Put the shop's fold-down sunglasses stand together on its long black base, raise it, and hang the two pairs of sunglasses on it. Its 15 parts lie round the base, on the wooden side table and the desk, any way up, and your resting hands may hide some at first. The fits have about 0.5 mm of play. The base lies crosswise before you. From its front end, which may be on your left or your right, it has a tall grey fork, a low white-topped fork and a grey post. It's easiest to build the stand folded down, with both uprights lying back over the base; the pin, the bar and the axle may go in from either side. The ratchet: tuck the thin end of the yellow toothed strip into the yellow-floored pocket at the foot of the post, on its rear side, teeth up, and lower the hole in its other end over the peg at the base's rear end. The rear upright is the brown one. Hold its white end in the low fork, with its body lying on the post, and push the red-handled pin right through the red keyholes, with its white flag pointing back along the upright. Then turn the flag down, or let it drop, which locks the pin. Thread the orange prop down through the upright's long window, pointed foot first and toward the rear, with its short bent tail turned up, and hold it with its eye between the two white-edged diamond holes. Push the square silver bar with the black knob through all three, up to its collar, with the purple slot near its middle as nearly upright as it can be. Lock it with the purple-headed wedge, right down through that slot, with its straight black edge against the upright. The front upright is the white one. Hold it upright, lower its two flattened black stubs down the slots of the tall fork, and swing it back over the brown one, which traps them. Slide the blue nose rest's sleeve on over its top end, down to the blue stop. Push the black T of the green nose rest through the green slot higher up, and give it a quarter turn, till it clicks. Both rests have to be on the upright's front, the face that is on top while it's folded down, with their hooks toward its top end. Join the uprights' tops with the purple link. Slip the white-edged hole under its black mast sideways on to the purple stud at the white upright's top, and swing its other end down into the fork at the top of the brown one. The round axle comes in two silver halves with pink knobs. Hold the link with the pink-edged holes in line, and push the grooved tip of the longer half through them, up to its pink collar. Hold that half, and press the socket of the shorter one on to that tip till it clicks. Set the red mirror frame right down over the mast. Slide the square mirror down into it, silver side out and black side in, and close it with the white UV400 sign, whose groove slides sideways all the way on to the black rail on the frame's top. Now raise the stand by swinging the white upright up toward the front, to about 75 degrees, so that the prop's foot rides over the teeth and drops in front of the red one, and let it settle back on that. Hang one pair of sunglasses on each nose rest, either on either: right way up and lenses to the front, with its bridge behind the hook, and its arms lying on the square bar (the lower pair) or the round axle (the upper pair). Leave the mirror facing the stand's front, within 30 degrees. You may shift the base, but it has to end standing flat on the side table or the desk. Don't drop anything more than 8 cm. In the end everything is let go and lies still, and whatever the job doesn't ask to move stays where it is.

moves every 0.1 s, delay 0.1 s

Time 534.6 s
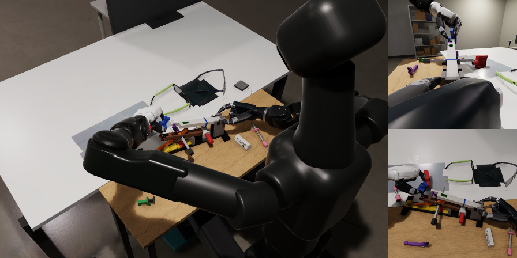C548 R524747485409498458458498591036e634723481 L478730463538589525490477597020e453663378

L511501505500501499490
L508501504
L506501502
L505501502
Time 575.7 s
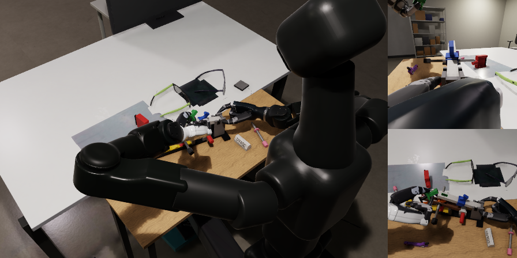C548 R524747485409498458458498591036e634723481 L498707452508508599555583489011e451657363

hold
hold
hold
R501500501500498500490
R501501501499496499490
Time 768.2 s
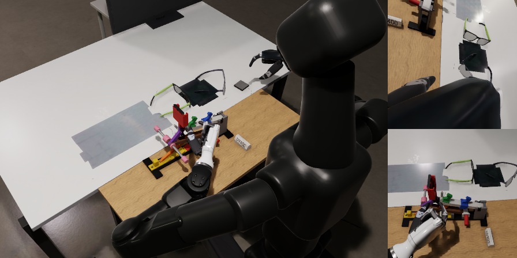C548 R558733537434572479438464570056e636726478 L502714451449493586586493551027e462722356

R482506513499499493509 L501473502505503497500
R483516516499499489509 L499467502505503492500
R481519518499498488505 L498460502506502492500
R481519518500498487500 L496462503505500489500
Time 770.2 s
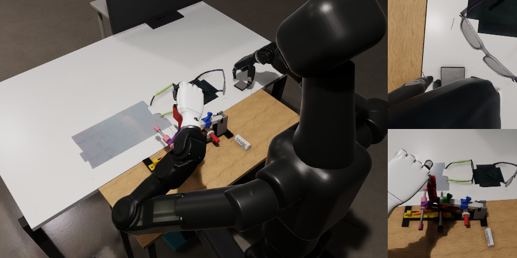C548 R551760554485596478425503566062e605709491 L492689455464547581538428559027e462720370

R503499502 L494506496498500480500
R501498501 L495507495498501480500
L494508494497501481500e515522497
L494509492497501481500e519526496
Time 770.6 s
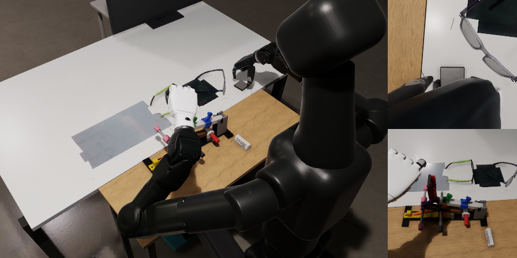C548 R551759554485597479426503567062e606708491 L491691453477557579522424561027e465725369

L494510491499501480500
L493511489499501480500
L491511487499500480500e518522489
L489511485499500480500e522526490
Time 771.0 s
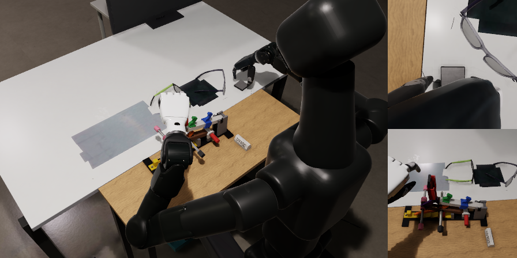C548 R552760554485597478426504567062e606708491 L489694448495563578503422563027e471732365

L490512484500500479500
L487512482501499480500
L485513479501498480500e525523481
L483515475502497480500e530526480
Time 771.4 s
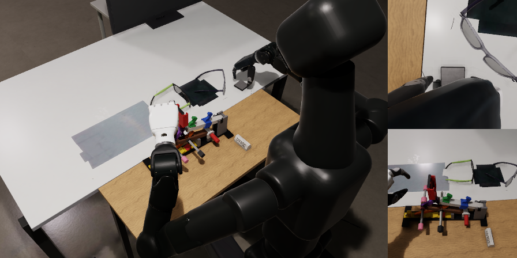C548 R552760554485596478426504567062e606708491 L485698440514560579481424562027e479741357

L483515474504496479500
Re502495502 L480516471504494480500
Re502495502 L479517469503493482500
R503500502 L484514477502494488500e526514485
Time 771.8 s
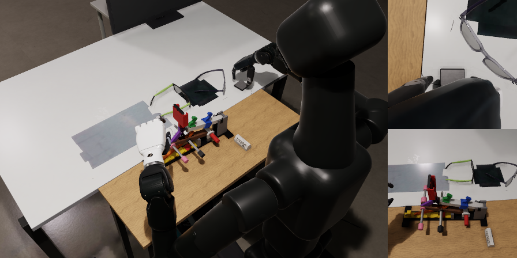C548 R551760554485596478426503567062e606707491 L479703430523551583460428556027e489748349

L484514476502494490500e527514488
L484512473504493489500
L480515470503491488500
L481516470502491490500
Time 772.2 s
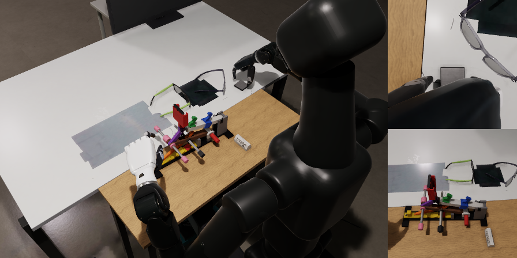C548 R552760554485597479426503567062e607707492 L472706420522545587446431549027e499752342

L481516469502490492500
L481516467502490492500e528507484
L488511479501494494500e520505494
L489511480501493496500
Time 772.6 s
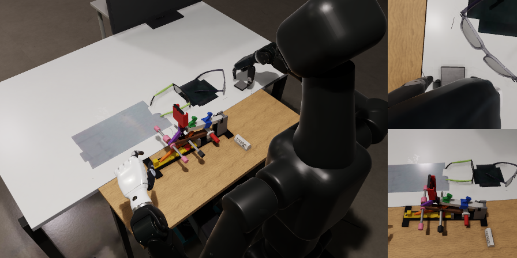C548 R552760554485597478426503567062e607707492 L466711409515542590436435541027e507754335

L487511475501491497500
L483516468501489495500
L483517467499489497500
L484518467498488499500
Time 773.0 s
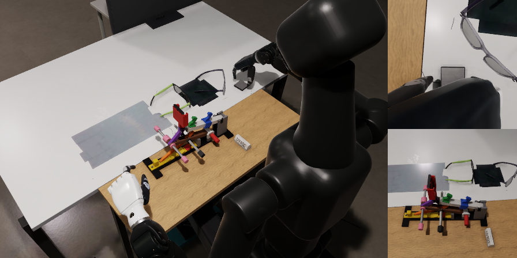C548 R552760554485596478426503567062e607707492 L461715400507541591431436534027e513754331

L485517470498489499500
L490513479498493499500
L492512483497494500500
Re501495502 L493511484497494501500
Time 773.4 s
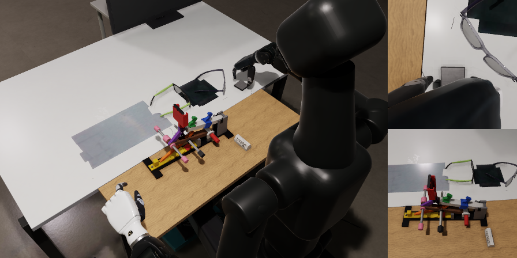C548 R552760554485596478426503567063e607706492 L457719392497544590428437529027e519754327

Re502495502 L493510485497494501500
R502499502 L494509488498495501500
R500498501 L495507490498496501500
L496506492499497500500
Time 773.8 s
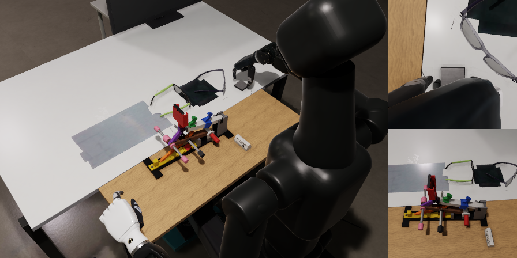C548 R551759554485596478426503567063e607706492 L455722387491547588428436527027e521754325

L497505492499497501500
L497506492499497501500
L496506492499497500500
L496505493499497500500
